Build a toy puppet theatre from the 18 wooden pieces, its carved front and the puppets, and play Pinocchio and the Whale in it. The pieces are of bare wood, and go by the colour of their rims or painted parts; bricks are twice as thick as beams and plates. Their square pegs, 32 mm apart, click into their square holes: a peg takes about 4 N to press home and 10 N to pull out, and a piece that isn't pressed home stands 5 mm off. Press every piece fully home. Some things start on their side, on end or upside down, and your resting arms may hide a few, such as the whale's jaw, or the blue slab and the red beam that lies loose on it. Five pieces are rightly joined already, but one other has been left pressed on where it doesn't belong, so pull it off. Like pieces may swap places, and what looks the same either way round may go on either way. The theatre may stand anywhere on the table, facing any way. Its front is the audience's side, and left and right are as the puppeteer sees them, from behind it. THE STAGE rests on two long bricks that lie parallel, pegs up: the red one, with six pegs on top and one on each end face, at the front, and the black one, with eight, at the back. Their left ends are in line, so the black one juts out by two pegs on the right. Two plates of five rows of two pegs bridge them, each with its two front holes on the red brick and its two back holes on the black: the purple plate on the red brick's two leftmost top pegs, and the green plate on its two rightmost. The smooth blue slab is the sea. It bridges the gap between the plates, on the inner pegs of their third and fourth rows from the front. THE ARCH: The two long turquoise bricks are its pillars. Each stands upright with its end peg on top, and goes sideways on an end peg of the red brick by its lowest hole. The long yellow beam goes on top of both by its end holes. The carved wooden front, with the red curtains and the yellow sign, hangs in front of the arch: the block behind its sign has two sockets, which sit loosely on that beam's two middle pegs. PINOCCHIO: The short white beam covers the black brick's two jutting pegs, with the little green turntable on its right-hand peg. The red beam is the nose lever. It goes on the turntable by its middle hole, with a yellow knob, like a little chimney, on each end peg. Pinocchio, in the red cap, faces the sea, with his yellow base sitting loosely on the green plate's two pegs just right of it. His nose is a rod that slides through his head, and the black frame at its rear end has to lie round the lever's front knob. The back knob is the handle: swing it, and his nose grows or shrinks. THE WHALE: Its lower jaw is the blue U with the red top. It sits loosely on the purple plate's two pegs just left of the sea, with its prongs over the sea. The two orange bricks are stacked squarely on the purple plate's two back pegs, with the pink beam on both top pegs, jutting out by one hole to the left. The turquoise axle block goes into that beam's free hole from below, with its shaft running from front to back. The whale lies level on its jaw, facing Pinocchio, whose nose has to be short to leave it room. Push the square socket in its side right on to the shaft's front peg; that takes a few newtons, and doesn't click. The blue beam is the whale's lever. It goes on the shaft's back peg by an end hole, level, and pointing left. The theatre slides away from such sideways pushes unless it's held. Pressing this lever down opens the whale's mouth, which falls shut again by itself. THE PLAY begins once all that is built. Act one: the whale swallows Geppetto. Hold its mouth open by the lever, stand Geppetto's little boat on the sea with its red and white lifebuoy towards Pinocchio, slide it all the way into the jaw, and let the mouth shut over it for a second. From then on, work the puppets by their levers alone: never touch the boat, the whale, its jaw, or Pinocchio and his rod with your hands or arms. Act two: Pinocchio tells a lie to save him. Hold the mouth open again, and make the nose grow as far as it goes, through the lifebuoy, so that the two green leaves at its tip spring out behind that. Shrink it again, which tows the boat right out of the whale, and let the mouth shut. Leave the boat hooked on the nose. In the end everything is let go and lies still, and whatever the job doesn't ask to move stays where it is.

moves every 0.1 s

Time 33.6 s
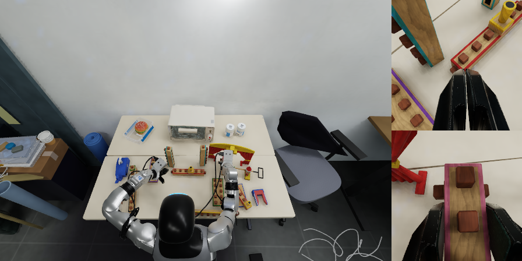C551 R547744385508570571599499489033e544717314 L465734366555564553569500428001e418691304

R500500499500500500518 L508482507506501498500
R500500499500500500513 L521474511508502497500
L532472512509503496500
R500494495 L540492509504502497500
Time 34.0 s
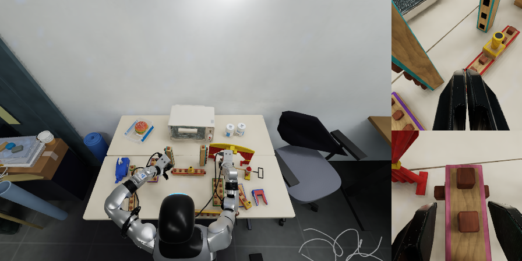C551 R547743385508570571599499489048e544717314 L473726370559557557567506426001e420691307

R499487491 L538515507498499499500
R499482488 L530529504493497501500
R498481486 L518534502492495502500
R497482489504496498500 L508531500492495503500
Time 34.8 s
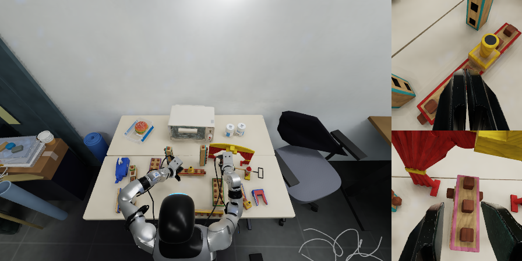C551 R542730379499556583600494505034e549720308 L485739371556563554569501428001e429697316

R435475492517468508500 L500503498
R426488487511463508500 L500503498
R429498484507462504500 L501503497
R437511483502465501500 L501502498
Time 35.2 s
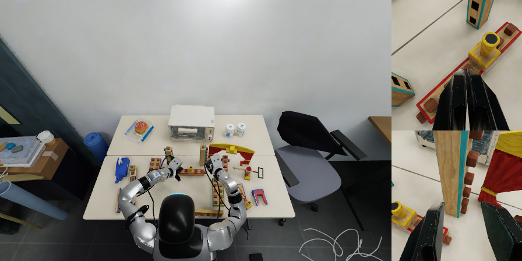C551 R517725375458543580588500547034e552721304 L484739371555564554570500428001e429697316

R444519484500469500500 L501502498
R458524488498476499500 Le499505500
R468525491498481498500
R478521495499487497500 L500498501
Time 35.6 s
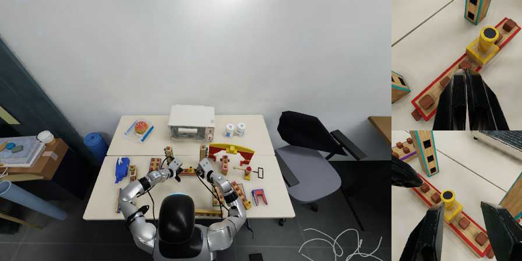C551 R501733369436545562570500571034e551721305 L485741370555565552570498429001e429698316

R484517497499491498500 L500496503
R492509500500496499500 L500498502
R498504501 L500498501
R501500502 L501498501
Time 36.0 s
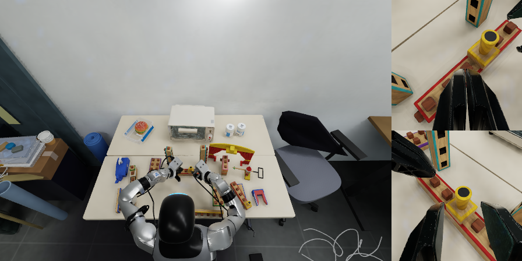C551 R498737368433547558565499576034e550722305 L485740371555564553570499428001e429698316

R502499502
R502499502
R502499502
R502499502
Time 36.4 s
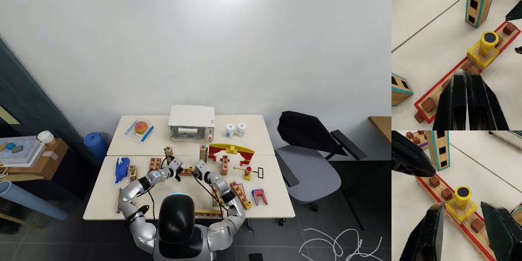C551 R498737368433547558566499576034e550722305 L485740371555564553570499428001e429698316

R501499501
hold
hold
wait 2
R496507504 L502490502503502498500
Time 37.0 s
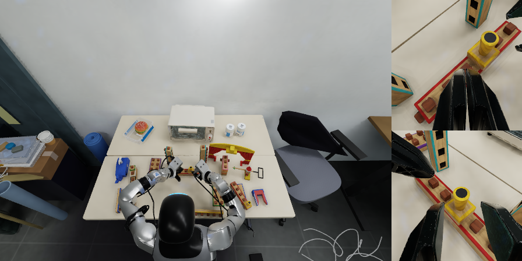C551 R498737369433546559566499575034e550722306 L485739371555564553569499428001e429698316

R491513509 L503480505505504496500
R489518511 L507469507507510495500
R490517510 L511464508509515494500
R492513508 L507489506504516499500
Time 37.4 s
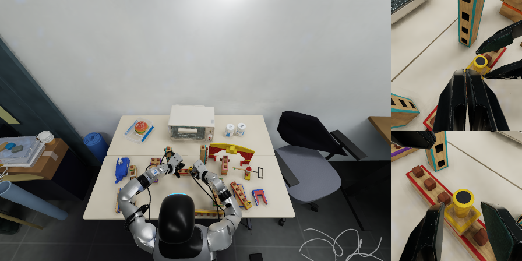C551 R495742372434546559566500575034e546724307 L488730373566557549559501420001e429696316

R494509506 L504516502499515504500
R495505504 L501530500495510506500
R496503503 L496532500495505506500
R497501501500499499472 L495527500496502504500
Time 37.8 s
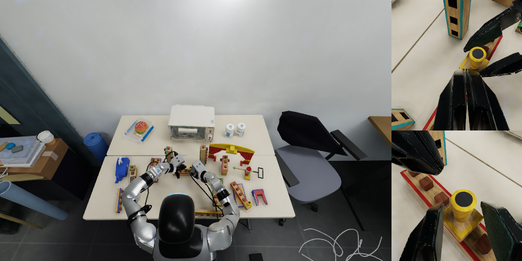C551 R493744373434546559567500575027e545724308 L489738372568562538549500413001e433698318

R498500500500499499472 L496521500498501503500
R498499500500499500485 L497515500
R498499500500499500491 L498513500
R498499500500499500491 L499512500
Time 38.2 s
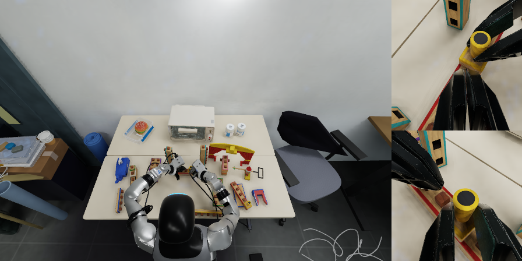C551 R493745374434547559566500575016e545724308 L489743372567564537548500412001e434700319

R498500500500499500491 L499512500
L498511500
L498511499
L497513497498500501500
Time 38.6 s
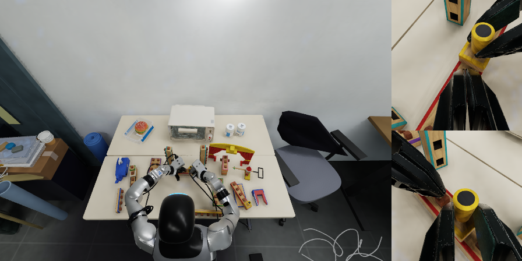C551 R493744374434547558566500575016e545724308 L488746372567564537548500413001e435702319

L495515495497500502500
L494516494496499503500
L493518493495499504500
L491522490494499505500
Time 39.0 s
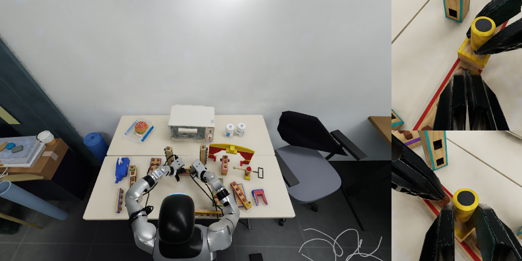C551 R493745374434547558566500575016e545724308 L488747372568564537548500412001e435702319

L489526488492499506500
L490525489493499506500
L489524490493499506500
L490524489493499506500
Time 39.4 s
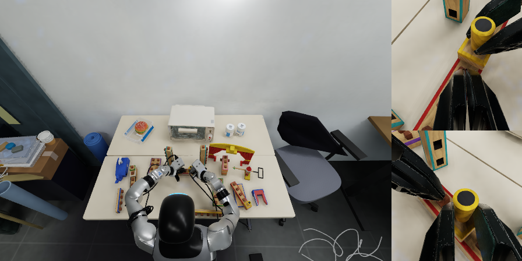C551 R493745374433547558566500575016e545724308 L488747372568564537548500412001e435702319

L490524489493499506500
L490524489493499506500
L490524489493499506500
L490524490493499506500
L490524489493499506500
L487528487492498507500
R500500500 L485533485490499509500
R499494502502500501490 L482537483489498510500
R497489503504499502490 L479540481488498511500
R496483504505499503490 L480540481488498510500
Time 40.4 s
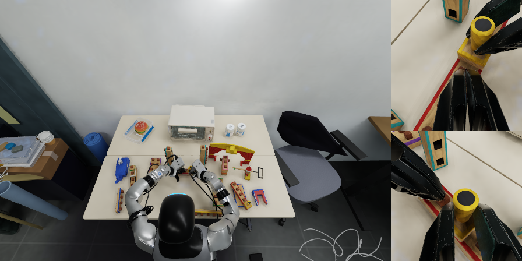C551 R493745374433547558566500575016e545724308 L488747372568564537547500412001e435702319

R495478506507499504490 L480539481488498510500
R494475507508499504490 L480539481488497510500
R494472508509499504490 L481539482488497510500
R493469508510499505490 L480539482488497510500
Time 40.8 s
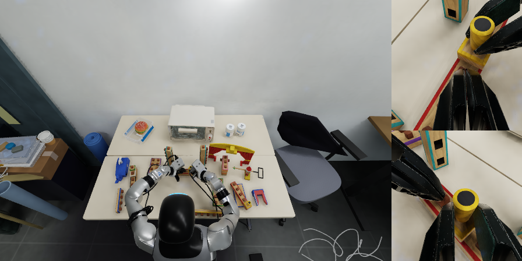C551 R493745373433547558566500575016e544724308 L488747372568564537547500412001e434702319

R493470508510499505490 L481539482488497510500
R493467508510499505490 L481539482488498510500
R494465508510499505490 L481539482488498510500
R494465507509499505490 L481539482488498510500
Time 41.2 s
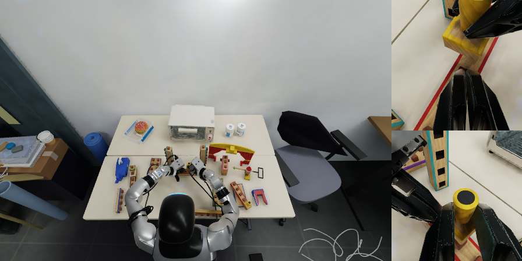C551 R490735375430538560564496577016e544723309 L488747372568564537547500412001e434702319

R501487501 L481538482488497510500
R504495501 L481539482488497510500
R503495502 L481539481488498510500
R503497502 L481539481488498510500
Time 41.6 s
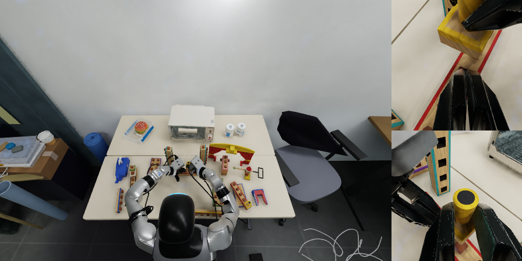C551 R490733375429537560564496577016e544722310 L488747372568564537547500412001e434702319

R504498502 L481539481488498510500
R504498501 L481539481488498510500
R504498501 L481539481488497510500
R503499501 L481539481488498510500
R502500501 L481539482488497510500
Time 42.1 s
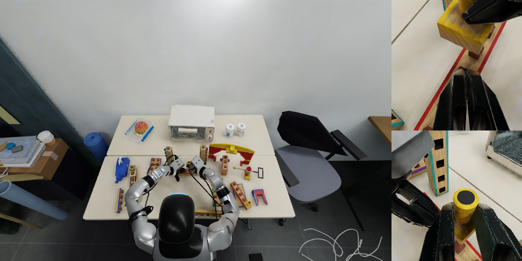C551 R490733376430537561564496576016e545722310 L488747372568564537547500412001e434702318

L480539482488497510500
L481539481488498510500
L481539481488498510500
L481539482488497510500
R506493499503503501490 L486513490497497503500
R513484499506505503490 L492487499505496496500
R525478495509511505490 L489483494504492491500
R534476492510516507490 L490477493503489486500
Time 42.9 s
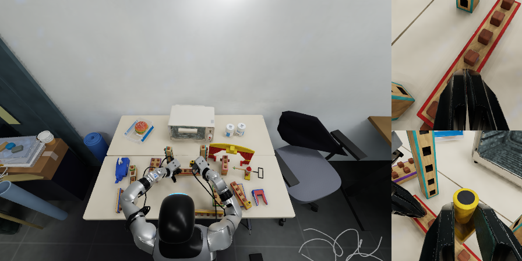C551 R497729375436531570572494569016e548724305 L482746371565562544555502416001e429702315

R546477486509522507490 L492475487496486480540
R555477484508526507490 L490479485490483479540
R562483481505530504490 L482482483485478479533
R565489479502531502490 L477482482484474481514
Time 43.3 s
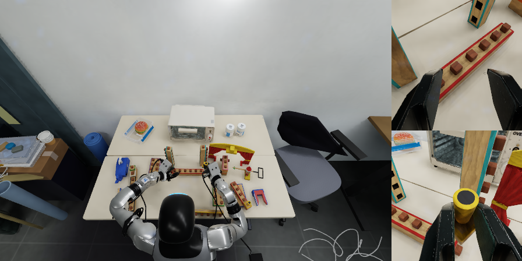C551 R518724370461522589591495541016e553728293 L474739368565552556572481433045e420700307

R566498477499532499490 L469485482487469490505
R566504475497532497490 L464488482490467498500e481493469
R562510474494531495490 L456492482494467507500e484502469
R559516474492529494490 L450495483496468513500
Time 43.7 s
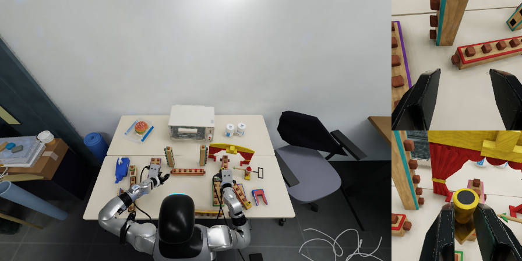C551 R541725362499527596600492503016e554730282 L458738362537560571593477471047e413699295

R552523475490525496490 L443492486499475515500
R547528476489522499490 L435488489501480515500
R532528482491516506490 L432489490502486513500
R521529486493512511490 L438500485499490508500
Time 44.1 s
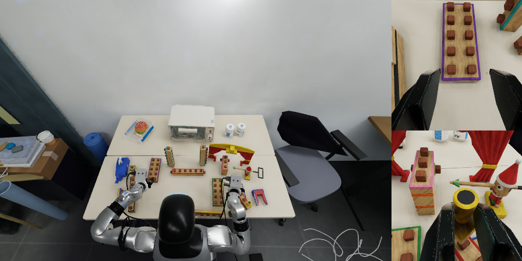C551 R556733355522537590598492480016e553732276 L434738355507567574600494496047e410699284

R510527492496506509490 L446504486499491505500
R505524495498503505490 L455504489501491504500e497501477
R501516498 L466499494503491502500
R499510499 L468495498503491505500
